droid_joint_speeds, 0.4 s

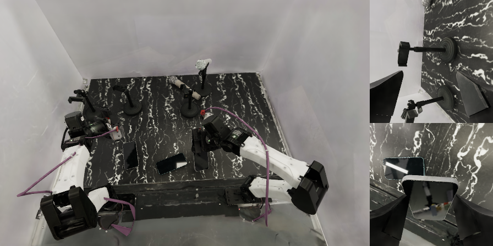R joints 43 64 49 -37 0 32, 192 -98 144, 45 41 -79, 29 -91 -30, 71. L joints 15 61 40 -14 50 96, 334 284 204, 71 -61 -36, -51 -8 -86, 90. Camera -173 -9 928, 53 -3 -85, -5 -100 0

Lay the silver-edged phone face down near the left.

[-0.08, -0.26, -0.16, 0.25, -0.15, -0.33, 0.67, -0.24, 0.10, 0.13, -0.26, 0.13, -0.18, 0.00]
